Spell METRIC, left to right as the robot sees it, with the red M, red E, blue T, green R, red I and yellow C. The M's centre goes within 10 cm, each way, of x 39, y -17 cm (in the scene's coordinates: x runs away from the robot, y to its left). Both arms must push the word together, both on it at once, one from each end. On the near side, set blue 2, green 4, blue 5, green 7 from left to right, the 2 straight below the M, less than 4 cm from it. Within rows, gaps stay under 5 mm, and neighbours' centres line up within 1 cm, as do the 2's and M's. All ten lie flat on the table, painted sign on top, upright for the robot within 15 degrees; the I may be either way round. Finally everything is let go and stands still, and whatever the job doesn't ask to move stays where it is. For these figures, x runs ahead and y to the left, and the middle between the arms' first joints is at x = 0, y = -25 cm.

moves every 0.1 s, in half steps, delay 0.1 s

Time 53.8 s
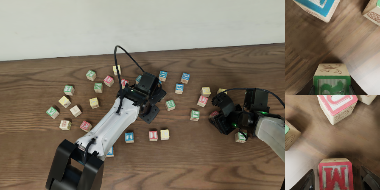C563 R566684323472587541583501556050 L502686330520595522576499435029

R502478508504502498500 L506462506506502496490
R505454520508500496500 L509444515510502495490
R505434520508500496500 L509422515510500495490
R506410526510500497500 L511400519510500493490
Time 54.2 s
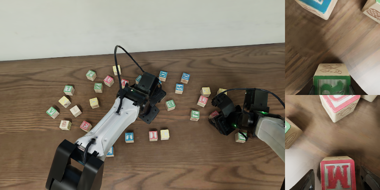C563 R566684321471587539583503556050 L501685329519596521575499434029

R508382531516500495500 L511378519512500493490
R508364531518500495500 L511364517512502493490
R516370509511486487507 L501384490508516494490
R525384489503472480507 L494406472506532494490
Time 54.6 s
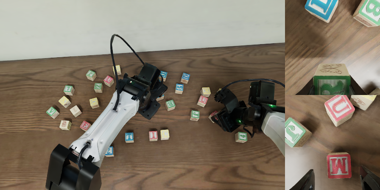C563 R566676321471588537583504556050 L501675329518596519575499434029

R542426468492452469500 L487432449508552494490
R557458455486436463500 L482444439510566493490
R571474454487424455500 L478458431510576493490
R579490456485416451500 L476466426510580493490
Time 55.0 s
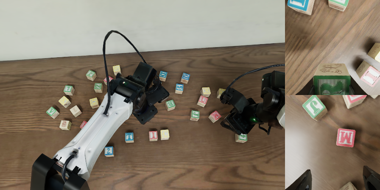C563 R570664312472594518569507572056 L499666321524596514557498418029

R587512453485414451500 L476482423508582492490
R591530447483412451500 L479496421509582490490
R584538465488428457500 L485508443509564490490
R570544476490442463500 L490512463509546490490
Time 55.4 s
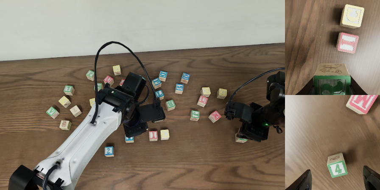C563 R580667305486599503542504591056 L495667309529596504525496403029

R539534490495462478500 L499516482506528492490
R514520497499476488500 L503518488502516496490
R504506498500486494500 L502506496502508496490
R502502496500490496500 L502502496
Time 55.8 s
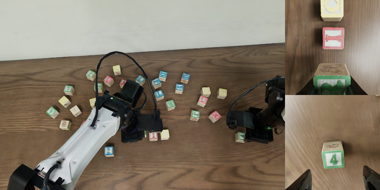C563 R586672303497600499520502598056 L495672304531595499506497400029

R502500496498494496500 L500502494
R502500498500496496500 L500502494
L500502494
L500502496
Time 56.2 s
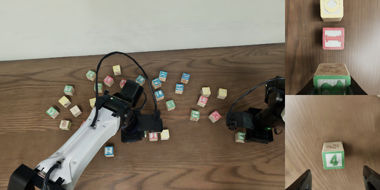C563 R586672303497600499518502598056 L495672304531595499505498400029

R502500496 L502502496
R502500496 L500500496
R502498498
R502496498
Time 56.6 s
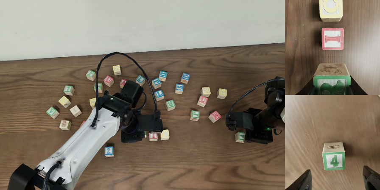C563 R586673303497600499518502598056 L495672304532595499505498400029

R502496500
R502496500
R504496500 L500496498
R504496500 L500494500
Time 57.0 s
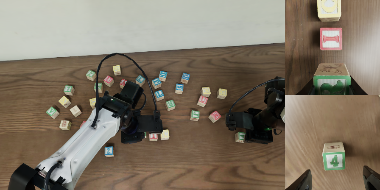C563 R586673303497600499518502598056 L495673304532595499505497400029

R502496500 L500494502
R502496500 L500494502
R504520496498496494500 L496530500498498500490
R505544490496494492500 L492566498496496502490
R505558486494496494500 L488584491494496504490
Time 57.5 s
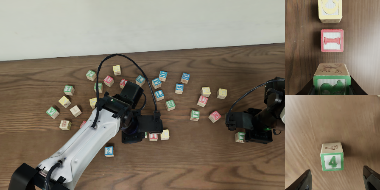C563 R586674303498600500518500598056 L495675304533594500504498400029

R503562486492496496500 L487592489492496504490
R503546490494498496500 L488574491492496504490
R502532492494498496500 L488554493492496504490
R504516494 L492530498494496504490
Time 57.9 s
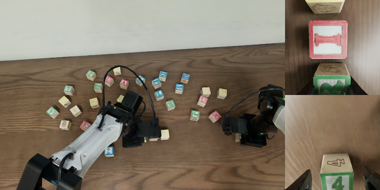C563 R587683302499600498517502598056 L495685303533594499505498400029

R504508496 L490528495494498504490
R502506496498498496460 L490528495494498504529
R502504496498498496460 L490528495494496504529
R502504494498498498480 L490528495494496506518
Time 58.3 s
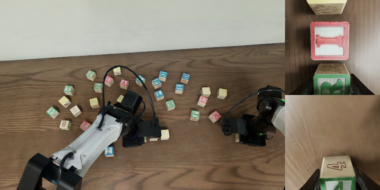C563 R587684302499600498517502598033 L495685304534594499505498400047

R502504494498498498485 L488528495494496506500
R500504494498498498485 L488528495494496506500
R500504496498498498485 L488528495494496506500
R504478508504498494490 L494500508500496504500
R507452520510498493490 L499470518506496500500
R509432521510498493490 L499446520506496500500
R511412525510498493490 L501422524506496500500
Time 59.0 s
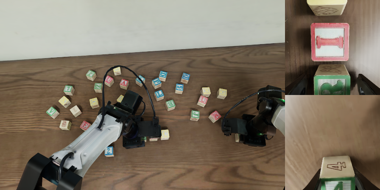C563 R587684302499600497517503599030 L495685303534594499504497400056

R510386529515498491490 L502392528510496499500
R510376529517498491490 L502372528514496497500
R490384533515506491490 L492376534514490499500
R469398542514512493490 L480390539514484501500
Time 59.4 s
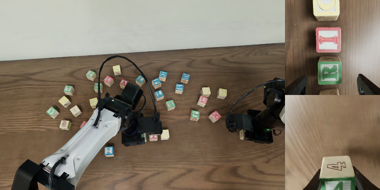C563 R587672302499600497517504598030 L495674303533594497505495400056

R431432552510528495490 L455422547512472509500
R400456558506540494490 L435442550509462515500
R368466558504556496490 L419454553507452518500
R351474555504568496490 L411460555507446520500
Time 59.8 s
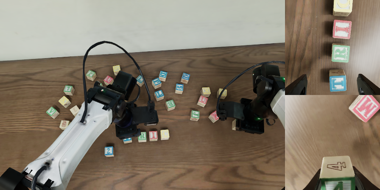C563 R577664307500600499524502597030 L491665307531595500513496401056

R339478545504576496490 L405474551503444520500
R334476536506580496490 L403486546499442522500
R331478520506582496490 L404490538497442522500
R329482510506584496490 L404494536497442522500
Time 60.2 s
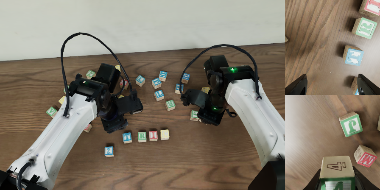C563 R547662314500600498552502585030 L475662313521598505540497408056

R326486494506586498490 L404502528495442522500
R325488482508586498490 L402506524493442522500
R326492464506586498490 L403508518491442521500
R324494454506586498490 L403510516491442520500
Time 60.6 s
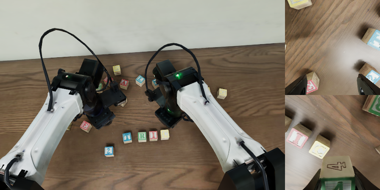C563 R517663311501600498578501563030 L462662316512599505563496422056

R331500438506584500490 L405516511491444520500
R336502428508584500490 L408520505489444519500
R359506436508576502490 L420532497489450517500
R377508449510566507490 L432544494489456517500
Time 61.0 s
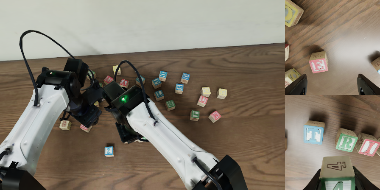C563 R488665298501600498594499533030 L449665316505600500581496442056

R430526464506552500490 L450550491491468514500
R465542474502538496490 L463558490491476514500
R490532491502524498490 L480542493496488508500
R502524498500514500490 L494522498498496504500
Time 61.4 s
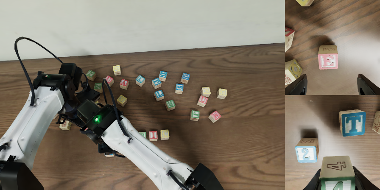C563 R477670291501600499599499511030 L443670315502600498588497453056

R502510500500508500490 L494510500
L494506502
L492506502
L492506502
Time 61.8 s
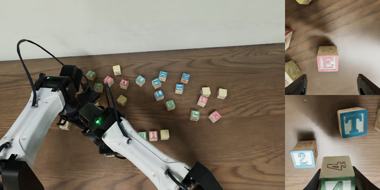C563 R477672291501600499600499508030 L443671314502600497589497454056

L492506502
L492506502
L492506502
L492506502
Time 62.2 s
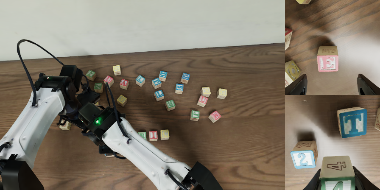C563 R477672291501600499600499507030 L443671314502600497589497454056

L492506502
L494506502
L496504502
L496502502
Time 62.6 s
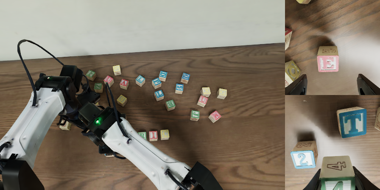C563 R477672291501600499600499507030 L443672314502600497589497454056

hold
hold
hold
R500526498 L494522500500496502500
R500550494498500496490 L488546497498494502500
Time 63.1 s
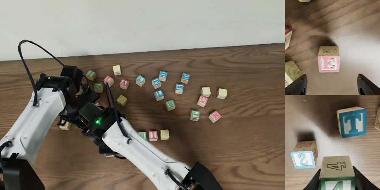C563 R477673291501600499600499507030 L443672315501600497589498454056

R505566490 L488566491496494502500
R502572492 L489574483492496502500
R502560492 L491556483494498502500
R503544490 L493538488
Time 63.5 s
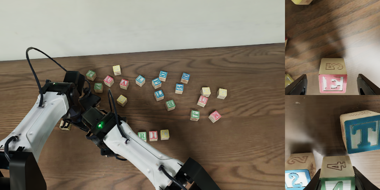C563 R477680291501600499600499506030 L442680315501600498590499456056

R500524494 L495520490
R500518494 L494512492
R500518494500498498514 L495510490496498500460
R500518494500498498513 L494508492496498500460
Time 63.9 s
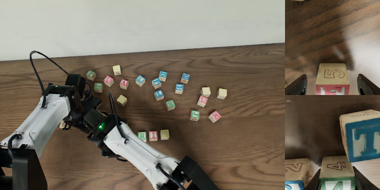C563 R477684291501600498600499506031 L442684315500600497590499456046

R500516492500498498509 L494508492498498500480
R500508494 L494508492498498500486
R500506494 L494508492496498500486
R498504496 L494508492496498500486
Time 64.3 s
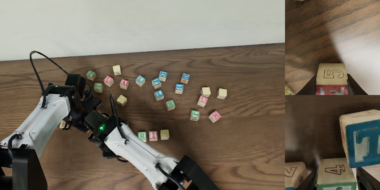C563 R477685291501600498600499506042 L442684315500600497590499456030

R490474503504498502500 L496480504504500500490
R479446511508498508500 L497452516510500501490
R477424515510498509500 L497432516510498501490
R475404517510498509500 L497412522512498499490
R477384515511498511500 L499394520512498499490
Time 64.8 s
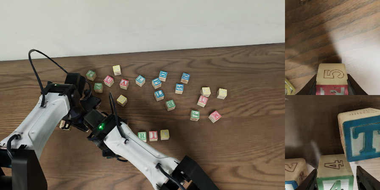C563 R477683291502600498600498506042 L441682315500600496590499456029

R479374515511498511500 L499380518514500499490
R506376536513508511515 L511382515516496499490
R527382560517518513515 L523392511518494499490
R573412584520536509507 L544416503514488497490
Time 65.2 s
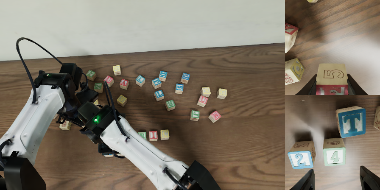C563 R477671292502600498600498505053 L441670316500600496590499457029

R614436605520550505500 L560432495512482497490
R648448609520560499500 L571454480506476498490
R662458602520564495500 L570466468502470498490
R671464590522566493500 L568468470506466498490
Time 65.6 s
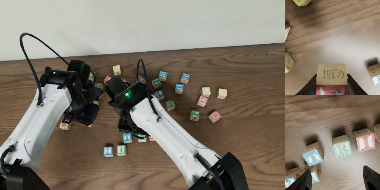C563 R496664307501600503598499478056 L449665314500600497594499465029

R676466578522566493500 L564470472506466498490
R683468563521566491500 L566472472508466496490
R687472551521566489500 L564476472508464496490
R690480535519566487500 L562480470508464496490
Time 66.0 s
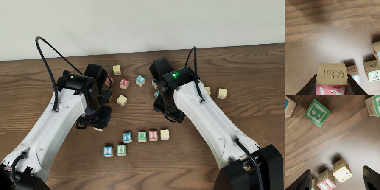C563 R524664320507599509583499444056 L459665310499600496598500479029

R691484521519566485500 L562482470506464496490
R676494506517560485500 L556490469506466496490
R661500495515554485500 L552498471506468496490
R613516491509538486500 L536512474504474498490
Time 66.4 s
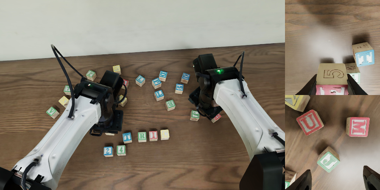C563 R554667323516598511559499419056 L469667306499600498600501495029

R575528490503526488500 L523524477500482498490
R532520496502512492500 L509520486500488498490
R508514500502504494500 L500514494500492498490
R502508500 L500504494
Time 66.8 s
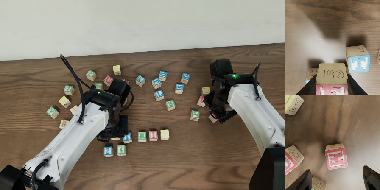C563 R565672322521597510548499412056 L472672304499600498600501504029

R504504500 L502500492
R506502500 L502500492
R506502500 L504498492
R506502500 L504498492
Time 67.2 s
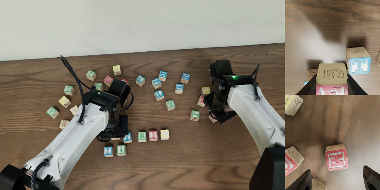C563 R565672322521597511547500412056 L472672304499600498600501506029

R506502500 L504498492
R504502500 L504498492
L504498492
L502498494
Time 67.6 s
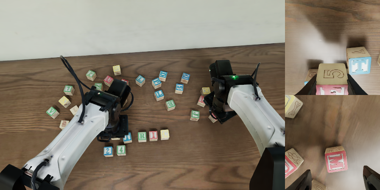C563 R566672323523597511547499412056 L471673303499600498600501506029

L502496496
L504494498
L504492498
L504492500
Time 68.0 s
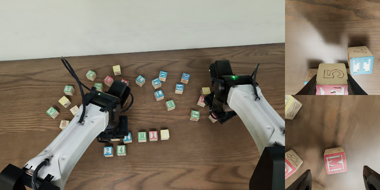C563 R566672323523597510547498412056 L471673303499600497600501506029

L502492500
L502492500
L502492500
R500510500502484500500 L498520498500502498490
R502520500504468502500 L492548496496502498490
R503548490496470502500 L492562494
R501562488492478504500 L492566494494504500490
R500550492494488504500 L492558494494504502490
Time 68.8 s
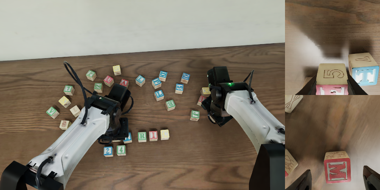C563 R566679323523596514555499417056 L471679303500600499600500506029

R501542490492492504500 L490546491494502502490
R500520492496496504500 L492528496
R500504498 L494518496
R500500498500498504460 L492516496494502500514
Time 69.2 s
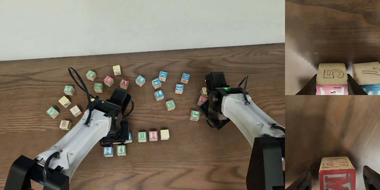C563 R566685322522597512558497418056 L471684303499600498600501506029

R500500498498498504460 L492516496494502500514
R500498500500498504480 L494516496496502500510
R500498500500498504485 L494516496
R500498500500498504485 L494516496
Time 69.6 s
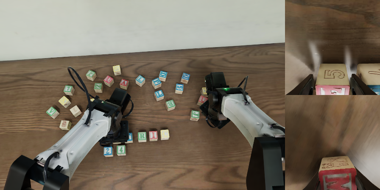C563 R566685322522597512558497418030 L471684303500600498600501506042

R502498500500498504485 L494514496
R501470512506498504490 L500484508502502498500
R499440524512498505490 L503458520506502496500
R498420526512498505490 L505434522508502496500
